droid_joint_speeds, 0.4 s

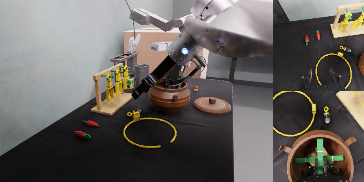R joints 82 26 -97 -84 87 55 -6, 477 -7 83, 22 33 -92, 83 -55 0, 13. L joints -37 61 42 -120 -106 43 58, 480 249 172, 66 -7 -75, -10 -100 0, 49. Camera 275 695 364, 42 -83 -37, -90 -44 -2

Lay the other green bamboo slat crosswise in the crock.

[0.29, -0.58, -0.38, 0.65, 0.26, 0.35, 0.23, 1.00, 0.00, 0.00, 0.00, 0.00, 0.00, 0.00, 0.00, 0.30]
